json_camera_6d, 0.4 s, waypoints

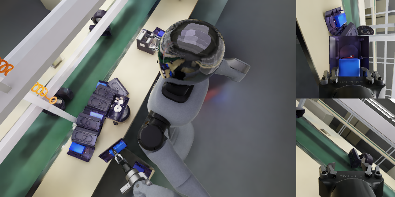R -10 -416 1142, -91 -22 36, 13 -96 -25, 70. L -209 328 960, -63 -48 61, -25 -62 -75, 55. Camera 1911, 0 -35 -93
{"right": {"position": [-0.010, -0.416, 1.142], "rotation": [-0.404, 0.183, -0.896, 0.128, -0.959, -0.254], "gripper": 0.070}, "left": {"position": [-0.209, 0.328, 0.960], "rotation": [-0.735, 0.622, -0.269, -0.247, -0.616, -0.748], "gripper": 0.055}}

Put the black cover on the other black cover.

{"right": {"position": [-0.092, -0.319, 1.083], "rotation": [-0.281, 0.468, -0.838, 0.005, -0.872, -0.489], "gripper": 0.071}, "left": {"position": [-0.278, 0.190, 0.892], "rotation": [-0.811, 0.532, -0.244, -0.094, -0.530, -0.843], "gripper": 0.040}}
